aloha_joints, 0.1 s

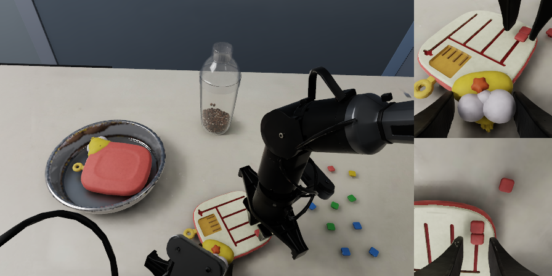R joints 43 106 -58 7 54 98, 224 -105 42, -3 2 -100, -90 -44 2, 22. L joints -83 120 -34 -65 -51 9, 169 -20 23, 73 -42 -54, -50 -87 -1, 56. Camera 0 7 509, 68 -2 -73, 3 -100 4
[-1.455, 2.094, -0.590, -1.133, -0.893, 0.162, 0.56, 0.752, 1.846, -1.015, 0.125, 0.939, 1.717, 0.22]

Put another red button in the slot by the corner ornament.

[-1.455, 2.094, -0.590, -1.133, -0.893, 0.162, 0.16, 0.695, 1.796, -0.940, 0.107, 0.915, 1.754, 0.27]
